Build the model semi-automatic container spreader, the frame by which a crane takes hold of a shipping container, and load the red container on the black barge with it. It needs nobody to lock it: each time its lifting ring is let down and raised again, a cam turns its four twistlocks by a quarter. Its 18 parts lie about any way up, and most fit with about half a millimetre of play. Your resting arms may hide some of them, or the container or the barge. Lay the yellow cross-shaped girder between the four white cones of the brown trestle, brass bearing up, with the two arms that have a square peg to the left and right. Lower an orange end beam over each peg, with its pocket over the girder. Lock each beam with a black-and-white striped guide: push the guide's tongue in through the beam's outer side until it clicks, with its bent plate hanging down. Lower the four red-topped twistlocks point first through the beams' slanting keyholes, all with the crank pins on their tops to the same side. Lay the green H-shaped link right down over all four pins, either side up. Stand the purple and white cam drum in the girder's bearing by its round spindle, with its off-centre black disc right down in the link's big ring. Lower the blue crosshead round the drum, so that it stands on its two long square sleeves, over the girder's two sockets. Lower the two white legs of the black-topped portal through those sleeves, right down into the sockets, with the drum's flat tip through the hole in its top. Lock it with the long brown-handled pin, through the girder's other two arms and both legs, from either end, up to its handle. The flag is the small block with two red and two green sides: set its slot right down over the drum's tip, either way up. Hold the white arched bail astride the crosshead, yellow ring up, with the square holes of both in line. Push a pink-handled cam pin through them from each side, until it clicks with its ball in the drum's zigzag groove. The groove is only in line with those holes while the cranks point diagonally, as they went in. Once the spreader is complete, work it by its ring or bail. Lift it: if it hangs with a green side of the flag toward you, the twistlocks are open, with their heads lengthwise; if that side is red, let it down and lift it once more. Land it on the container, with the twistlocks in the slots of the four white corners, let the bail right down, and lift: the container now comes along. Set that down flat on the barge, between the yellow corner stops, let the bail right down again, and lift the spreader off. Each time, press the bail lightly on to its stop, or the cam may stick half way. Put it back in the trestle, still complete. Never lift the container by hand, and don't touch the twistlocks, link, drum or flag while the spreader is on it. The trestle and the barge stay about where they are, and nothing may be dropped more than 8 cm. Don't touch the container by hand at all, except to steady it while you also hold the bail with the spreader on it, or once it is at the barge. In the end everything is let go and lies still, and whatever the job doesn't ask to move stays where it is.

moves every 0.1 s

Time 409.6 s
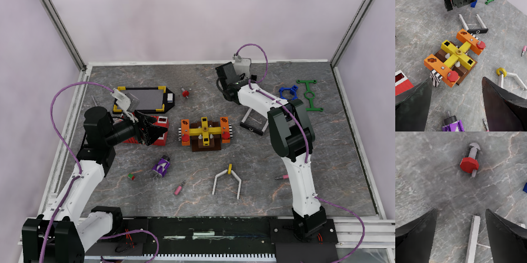C560 R542724427541559570591480464060 L464685367579517559561471426060

R516504525526527515500
R515504516519522511500
R510499510514515506500
R506494508511510504500
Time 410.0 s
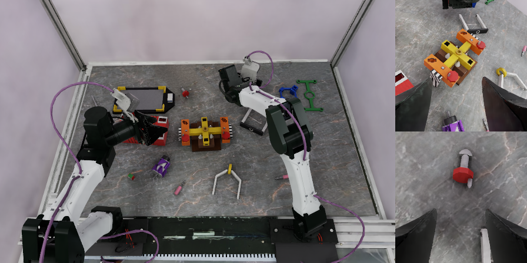C560 R545728430547555569585493448060 L464685367579517559561471426060

R503492508510507502500
R503491507509506502500
R503491507508506501500
R503492506507505501500
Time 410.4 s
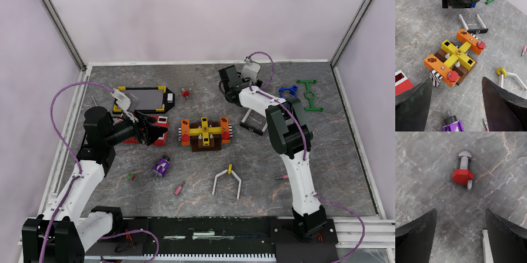C560 R545728431548553569583496445060 L464685367579517559561471426060

R503492506506505501500
R501494505505503500500
R501496503503502500500
R500497502
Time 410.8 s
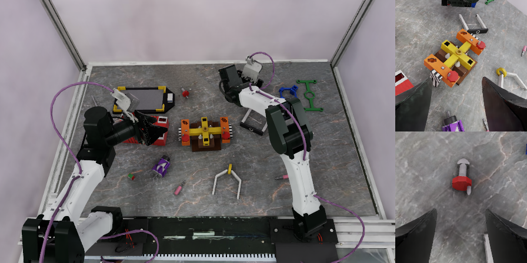C560 R546726432551550570581499442060 L464685367579517559561471426060

hold
hold
hold
R504505508500501500500
R509509514500502500500
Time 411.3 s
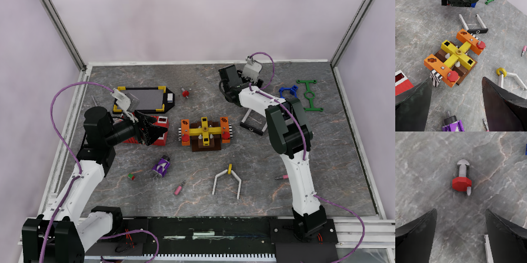C560 R546726432551550570581499441060 L464685367579517559561471426060

R512511517501503501500
R514508517501503501500
R512502515502503501500
R507498515503502501500
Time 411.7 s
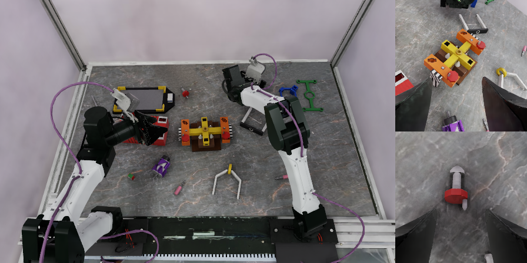C560 R551732436554550567578498438060 L464685367579517559561471426060

R503496513
R503497511
R504498511501501501500
R505498511
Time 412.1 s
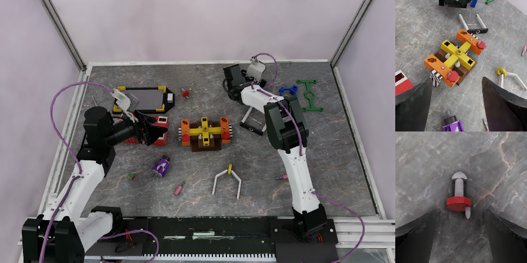C560 R552733439555549567578500437060 L464685367579517559561471426060

R505497511
R505499507500501500500
R503499504
R501498503
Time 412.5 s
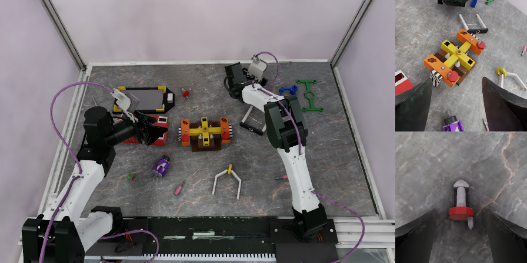C560 R553734441556549567577500436060 L464685367579517559561471426060

R501497501
R501496501
R501496501
R501496501
R501496501
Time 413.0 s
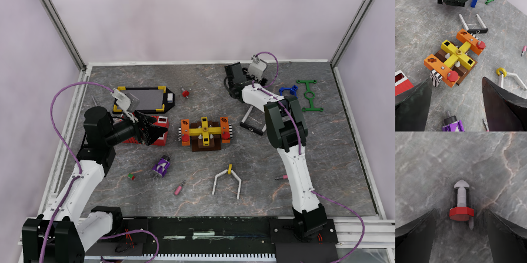C560 R553733441555549567577501436060 L464685367579517559561471426060

R501497500
hold
hold
hold
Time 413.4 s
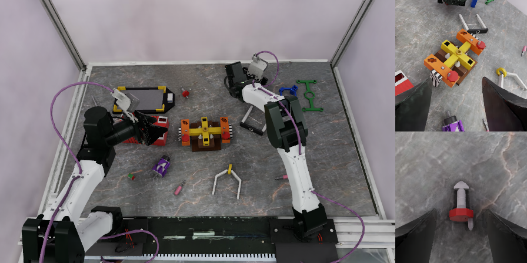C560 R553733441556549567577500436060 L464685367579517559561471426060

hold
hold
R500499501500500500460
R499499501501500500460
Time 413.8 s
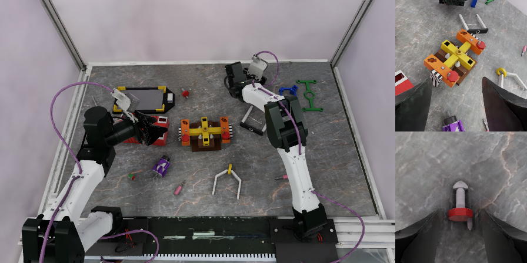C560 R553733441556549567577500436049 L464685367579517559561471426060

R499499501501500500466
R500499501501500501487
R500500501501500500488
R499500500501500500488
R499500500
R500500500
R500500500
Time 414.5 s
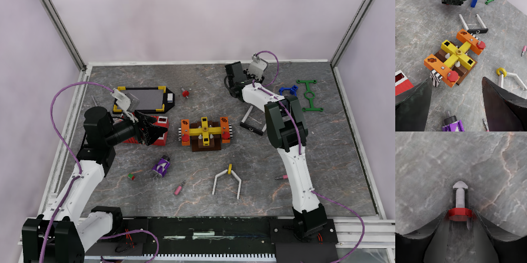C560 R553733441556549567577500436028 L464685367579517559561471426060

hold
hold
hold
R500501498
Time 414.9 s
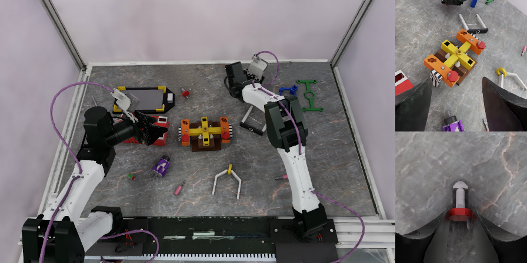C560 R553733442556549567577501436028 L464685367579517559561471426060

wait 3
R500495493495498498490
R500490487490497496490
R496477482484491492490
R492465478478485488490
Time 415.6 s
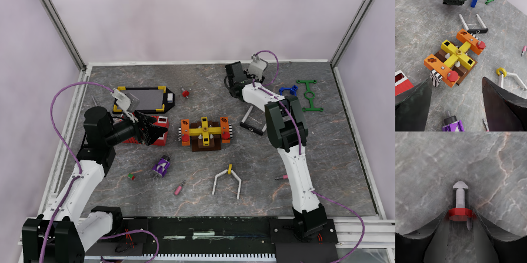C560 R554733440556550566577497436028 L464685367579517559561471426060

R485463476473476484490
R476463477471470483490
R470466476470465482490
R468470475469463481490
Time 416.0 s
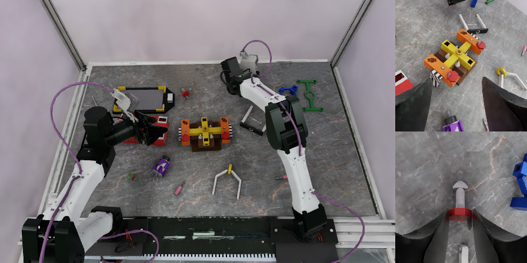C560 R552728434553558562585468458028 L464685367579517559561471426060

R471474473468462481490
R474474473469462481490
R476471474470461482490
R476469474471461483490
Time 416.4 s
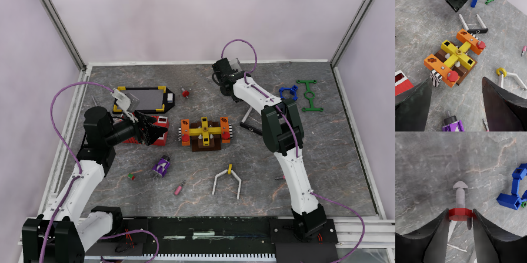C560 R545726425544568558581442506028 L464685367579517559561471426060

R476467474471460484490
R475465474472459484490
R476466473472459484490
R476467473473458485490
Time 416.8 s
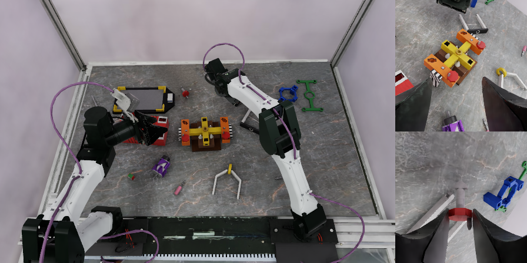C560 R539722419537577552561437549028 L464685367579517559561471426060

R477467473473458486490
R477468472473457486490
R477467472474457487490
R477468471474456488490
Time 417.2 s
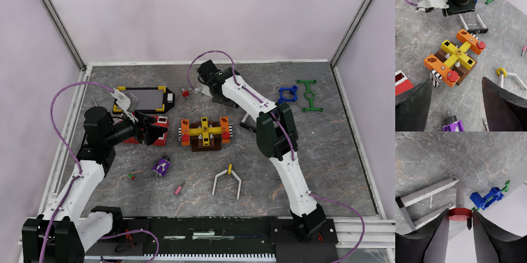C560 R534718413532584545526447581028 L464685367579517559561471426060

R477468469474456489490
R477469468474455489490
R477469467474455490490
R477470466473455491490
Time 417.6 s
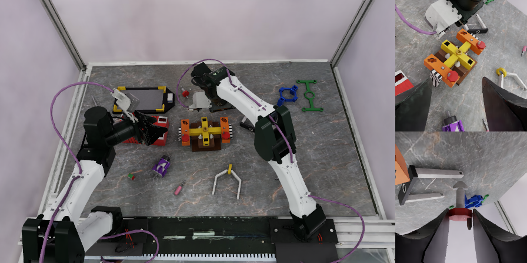C560 R529714407528589537491465593028 L464685367579517559561471426060

R476471464473454492490
R477473462473454492490
R474477464477454494490
R469477467480455497490
